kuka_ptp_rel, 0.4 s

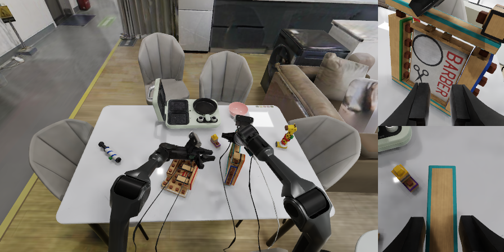R joints 21 104 -98 -24 59 46, 458 -178 219, 57 -15 -81, -27 -96 -1, 30. L joints -22 120 -85 -88 58 105, 405 -51 174, 13 -94 -31, -97 -19 18, 17. Camera -74 79 875, 69 -4 -73, -3 -100 2

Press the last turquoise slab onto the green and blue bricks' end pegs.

R: PTP_REL {A1 0.05, A2 0.00, A3 0.20, A4 0.03, A5 -0.03, A6 0.08}
R: GRIP(17.3)
L: GRIP(17.2)
